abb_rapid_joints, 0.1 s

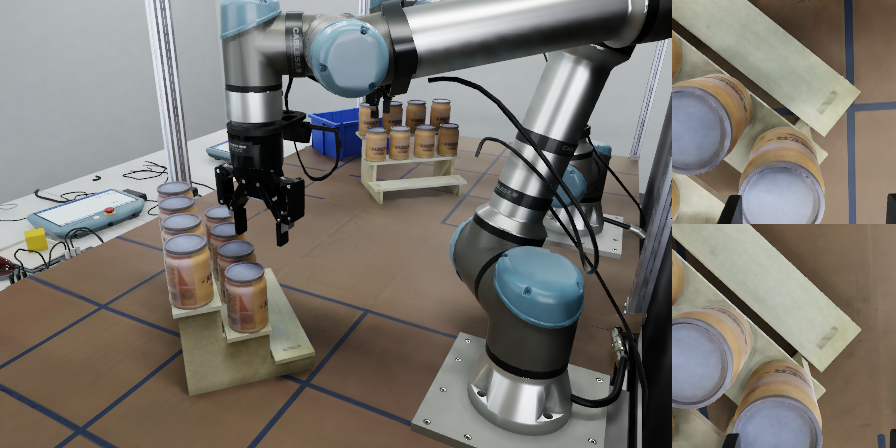R joints 78 -83 93 -101 -90 -188, 558 -354 254, 0 0 -100, 7 100 0, 75. L joints -54 -74 -115 -80 90 128, 380 486 255, 0 0 -100, -100 5 0, 74. Camera -47 1052 593, 43 -80 -41, -88 -47 0
T_ROB_R: MoveAbsJ [78.5,-82.5,92.9,-100.7,-90.3,-187.6], vmax, fine, tool0;
T_ROB_R: g_MoveTo 74.6;
T_ROB_L: MoveAbsJ [-53.7,-74.3,-115.2,-79.9,90.5,128.5], vmax, fine, tool0;
T_ROB_L: g_MoveTo 74.1;

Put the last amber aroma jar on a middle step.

T_ROB_R: MoveAbsJ [80.4,-85.8,91.4,-95.8,-90.3,-185.7], vmax, fine, tool0;
T_ROB_R: g_MoveTo 87.6;
T_ROB_L: MoveAbsJ [-54.7,-69.7,-113.0,-86.7,90.5,127.6], vmax, fine, tool0;
T_ROB_L: g_MoveTo 87.5;
